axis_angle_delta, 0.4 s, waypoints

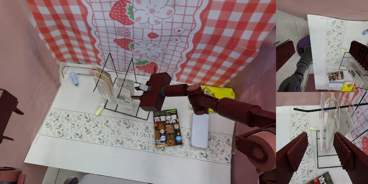R 471 21 275, 15 73 -67, 98 -21 -1, 39. L 227 441 385, 1 1 -100, 100 -1 1, 92. Camera 85 -44 1146, 41 6 -91, 14 -99 0

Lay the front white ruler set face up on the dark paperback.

right rotation: 0.15 0.79 -0.59 0.1; gripper: 2.2
left position: 0.0 0.0 0.0
